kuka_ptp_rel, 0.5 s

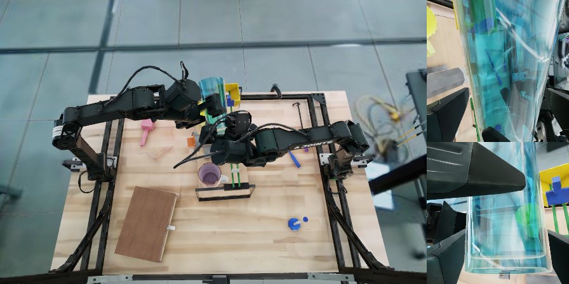R joints 10 108 106 -51 56 77, 74 2 317, 78 46 -43, 26 -85 -46, 68. L joints 8 96 102 -49 -9 -79, 95 12 336, 28 -69 -66, -8 -71 70, 80. Camera -304 5 1036, 40 1 -92, -1 -100 -2

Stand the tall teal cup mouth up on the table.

R: GRIP(27.9)
L: PTP_REL {A1 0.18, A2 0.92, A3 -0.26, A4 1.20, A5 0.14, A6 0.12}
L: GRIP(80.9)
